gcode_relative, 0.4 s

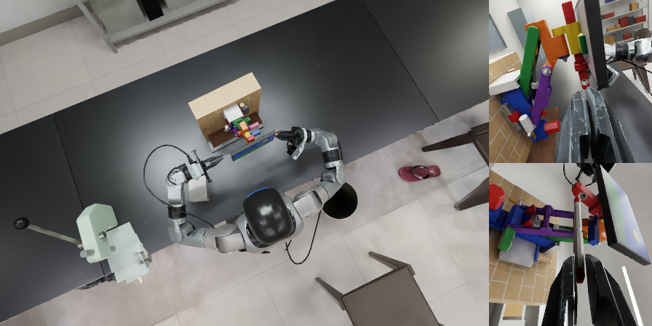R 267 -167 193, 31 89 32, -68 -3 74, 8. L 262 56 244, 0 -99 10, -96 -3 -28, 0. Camera 17 69 1189, 20 -8 -98, -41 -91 -1

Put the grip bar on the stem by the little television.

T1 G91 G1 X-0.1 Y8.6 Z1.6 A0.3 B-1.0 C0.4 S0.0
